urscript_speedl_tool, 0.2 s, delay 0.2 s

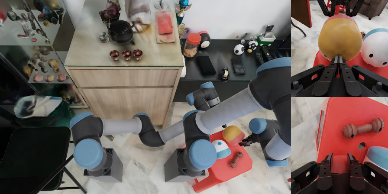R 631 1017 277, -23 97 -3, -80 -21 -56, 30. L 544 1030 398, 42 49 -76, -79 -21 -58, 1. Camera 1104, 2 86 51, 100 -2 0

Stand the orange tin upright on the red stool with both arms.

speedl(in_tool([0.005, 0.000, 0.009, 0.00, 0.00, 0.00]), a=5) # right
rq_move(164) # right
speedl(in_tool([-0.008, -0.002, 0.004, 0.00, 0.00, 0.00]), a=5) # left
rq_move(255) # left
